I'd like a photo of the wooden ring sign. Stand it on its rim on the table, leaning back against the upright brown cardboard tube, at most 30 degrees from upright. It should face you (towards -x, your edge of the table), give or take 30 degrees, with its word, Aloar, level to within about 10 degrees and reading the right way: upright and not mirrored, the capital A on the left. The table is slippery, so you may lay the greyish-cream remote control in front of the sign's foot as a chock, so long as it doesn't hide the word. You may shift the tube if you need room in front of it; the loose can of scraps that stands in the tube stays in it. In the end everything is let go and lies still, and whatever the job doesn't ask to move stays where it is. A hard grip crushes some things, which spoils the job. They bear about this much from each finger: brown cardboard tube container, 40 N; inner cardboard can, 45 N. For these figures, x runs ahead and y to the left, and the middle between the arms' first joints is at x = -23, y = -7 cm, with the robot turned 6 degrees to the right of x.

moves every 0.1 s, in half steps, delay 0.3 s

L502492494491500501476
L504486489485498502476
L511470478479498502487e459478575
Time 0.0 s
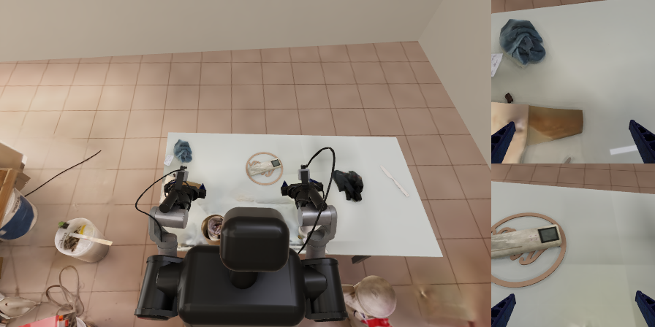C560 R556784395490558581599499513104e564780290 L443786393511560580599501485103e432781288

L516468463470496503500e445466596
L521464454468498507500
L528468446469500505500
L506486454476500509500e342354570
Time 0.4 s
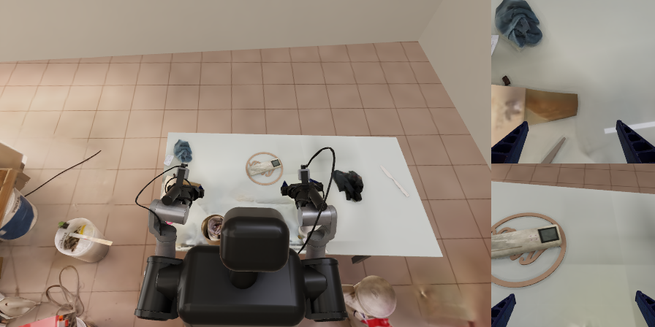C560 R556784395490558581599499513104e564780290 L445784388509571570599499487080e426776297

L506490447476498509500e403366562
L519486439473498506500
L520484456480500504500
L518488457482500505500
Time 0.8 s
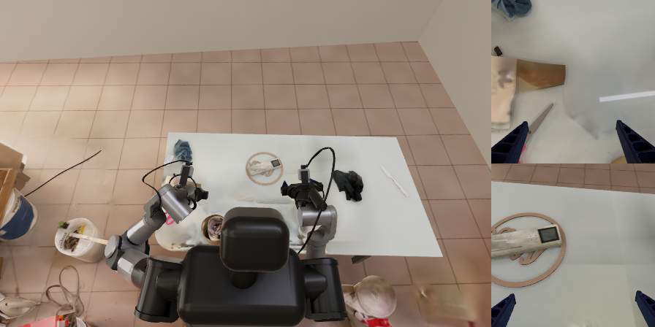C560 R556784395490558581599499513104e564780290 L449779379508583555599498489080e400755314

L522492442478498504500e496422541
L520490450480498504500e501432536
L522492450480500502500
L525496441476498503500
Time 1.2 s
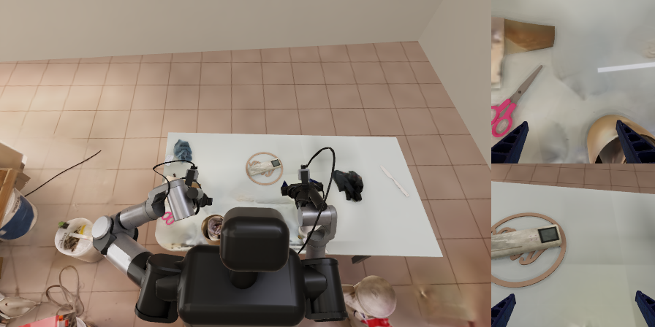C560 R556784395490558581599499513104e564780290 L454778367505592540600498491080e395738324

L523498447480498504500e516460530
L523500448480498504500
L525504441474498502500
L522504450479500502500
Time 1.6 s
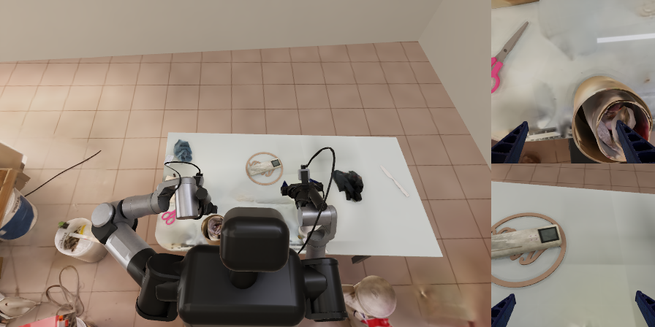C560 R556784395490558581599499513104e564780290 L459777355503597524600499492080e398729331

L519508454479498502500e515478517
L519512447476498503500e514478515
L515510461480498502500
L512514470489498501500
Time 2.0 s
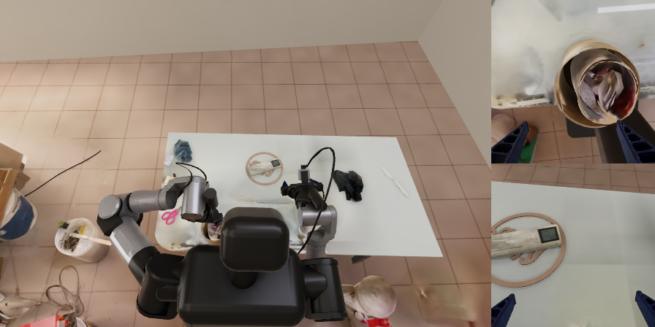C560 R556784395490558581599499513104e564780290 L463778343501600508600499494080e402726336

L510518474e501482504
L508518475496500501500e497472503
L502512482
L502510486
